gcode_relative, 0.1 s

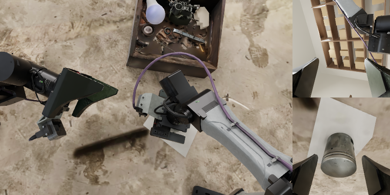R 193 -179 49, -2 13 -99, 100 8 -1, 83. L 150 38 300, -15 -95 27, 27 -30 -91, 86. Camera 11 3 866, 27 -9 -96, 30 -94 17

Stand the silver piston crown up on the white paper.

T1 G91 G1 X-1.8 Y-2.9 Z3.3 A-0.2 B0.1 C0.0 S83.3
T2 G91 G1 X0.0 Y0.0 Z0.0 A0.0 B0.0 C0.0 S85.8
